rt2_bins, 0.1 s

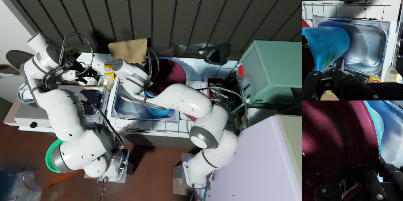R 434 107 363, 24 -32 -92, -52 76 -40, 19. L 376 407 485, 1 -41 -91, -3 91 -41, 89. Camera -109 25 1225, 46 3 -89, 7 -100 0

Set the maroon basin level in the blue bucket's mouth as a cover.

0 128 128 128 128 128 128 240 128 128 128 128 128 128 0
